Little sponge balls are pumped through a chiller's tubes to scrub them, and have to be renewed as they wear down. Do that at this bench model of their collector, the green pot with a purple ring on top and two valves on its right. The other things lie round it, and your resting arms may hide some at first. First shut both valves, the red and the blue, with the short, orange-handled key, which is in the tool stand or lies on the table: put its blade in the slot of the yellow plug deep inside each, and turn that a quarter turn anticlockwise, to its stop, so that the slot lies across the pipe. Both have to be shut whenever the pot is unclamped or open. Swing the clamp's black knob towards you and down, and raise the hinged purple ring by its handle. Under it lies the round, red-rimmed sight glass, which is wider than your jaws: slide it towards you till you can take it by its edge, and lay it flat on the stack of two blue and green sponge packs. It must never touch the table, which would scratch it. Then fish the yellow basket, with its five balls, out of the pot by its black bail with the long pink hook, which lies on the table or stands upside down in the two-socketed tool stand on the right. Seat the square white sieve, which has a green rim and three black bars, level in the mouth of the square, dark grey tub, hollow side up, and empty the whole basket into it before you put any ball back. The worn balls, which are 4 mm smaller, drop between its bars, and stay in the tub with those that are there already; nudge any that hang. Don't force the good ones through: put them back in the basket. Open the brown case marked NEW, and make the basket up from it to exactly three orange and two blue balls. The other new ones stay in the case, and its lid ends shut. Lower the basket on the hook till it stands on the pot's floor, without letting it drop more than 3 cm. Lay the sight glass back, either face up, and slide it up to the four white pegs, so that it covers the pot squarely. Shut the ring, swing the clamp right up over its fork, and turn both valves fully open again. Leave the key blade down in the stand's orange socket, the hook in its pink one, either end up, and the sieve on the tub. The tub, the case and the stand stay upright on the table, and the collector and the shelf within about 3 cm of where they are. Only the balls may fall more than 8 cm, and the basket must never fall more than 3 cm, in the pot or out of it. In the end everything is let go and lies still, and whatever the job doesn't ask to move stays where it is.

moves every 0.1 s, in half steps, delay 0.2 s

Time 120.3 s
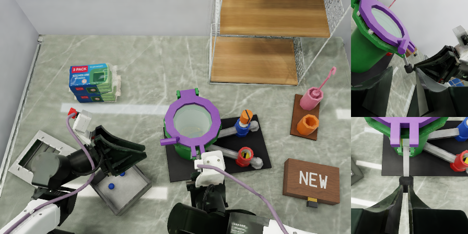C565 R507677291488552585599500513008 L474664306591492540522428435034

R555460512510474505521 L540484531514492497500
R552470523512478501516 L532474528516494497500
R552472529514468499500 L530478524512494497500
R538476528516456495500 L524482523510494499500
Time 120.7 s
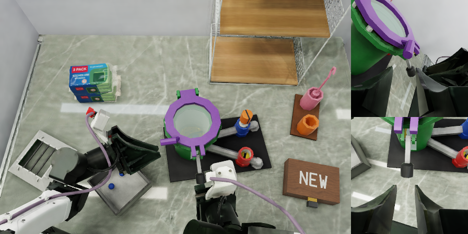C565 R515672289479548585598507520029 L482667308592493539522427436034

R530496522509460491500 L519482519510494499500
R533484520512456493500 L521484517508498499500
R515478515512452495500 L519490513506498500500
R519490515509452491500 L521492513
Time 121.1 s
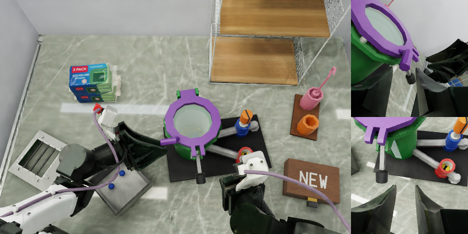C565 R524669293471542586596506529029 L485666309591492540522428434034

R519498513509456489500 L515492509
R502490506510458493500 L509490509506498500500
R492492503508460493500 L505490510506498500500
R488492501506464496500 L503492508506498500500
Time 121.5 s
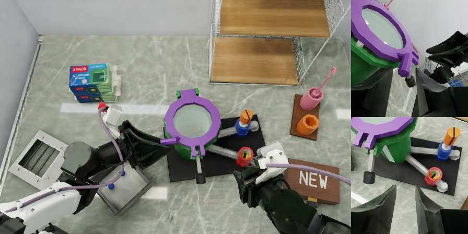C565 R532667297463539584592504538029 L487666310592492539522428434034

R488494501506470496500 L503492508
R488492501506472498500 L502492506
R490492501506474498500 L502492506
R492490505506476500500 L502492504
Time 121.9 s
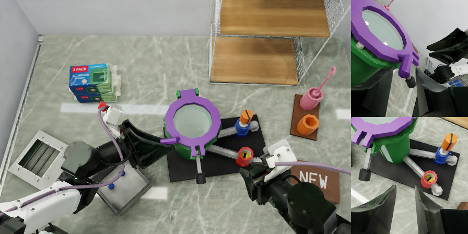C565 R534667298457538582589502546029 L487666310592492539522428434034

R492490503506478500500 L502496502
R486492501506480500500 L502498500502500500494
R480492497506480500500 L500498500500500500494
R480492497504482500500 L500498500500500498487
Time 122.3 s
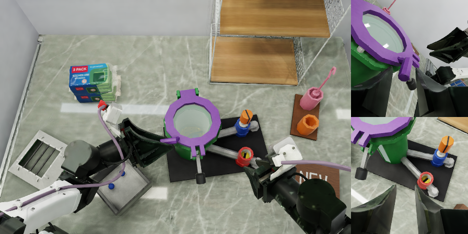C565 R536666299455537581588501548029 L487665311591491540523430433034

R482492499504484500500 L500498500500500498487
R484490501504486502500 L500498500500500498487
R486490501504490502500 L498502500498500500489
R488492501504492502500 L498504502496500500490
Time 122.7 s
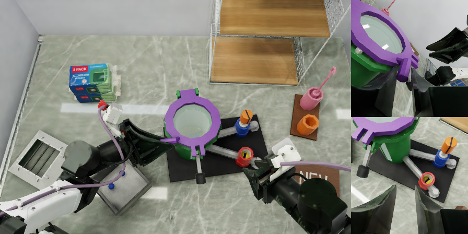C565 R536666298452537580585500552029 L488664311591490539522430432019

R490496501 L498504502496500500494
R494498500 L498504502496500500494
L498504502498500500494
L498504502498500500504
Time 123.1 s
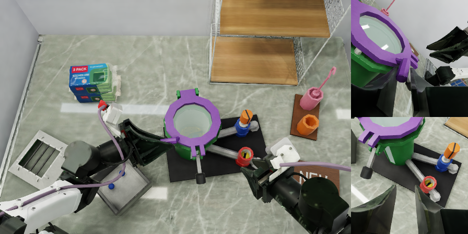C565 R534665299448534578583500555029 L488664311591490539522430432018

hold
hold
hold
hold
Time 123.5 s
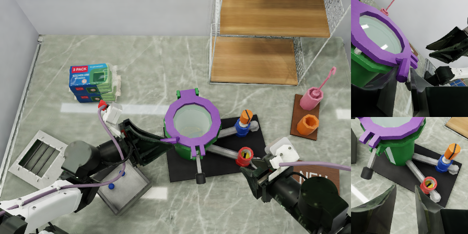C565 R534665299448534578583499556029 L488664311592490539521430432018

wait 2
L500482502482502499500
L500462506466506496500
L499436518453506491500
L496412530449506485500
L495404548451502483500
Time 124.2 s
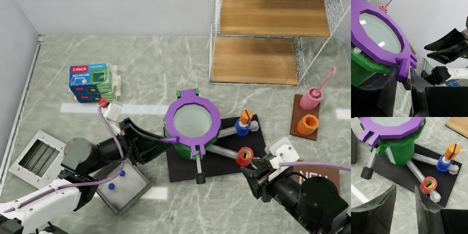C565 R534665299448534578583499556029 L488661311592493538519423440017

L492402561451500481500
L489406577453496481500
L488416585453496481500
L486434591453496481500
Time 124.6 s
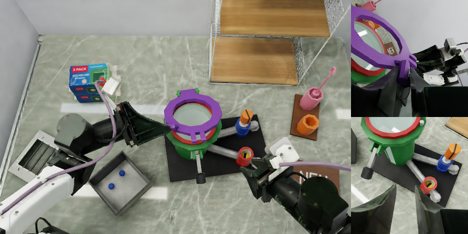C565 R534665299448534578583499556029 L487649317593495535511410458017

L484448591453496481504
L486470569463496486500
L487480573461496487500
L485486579459494487500
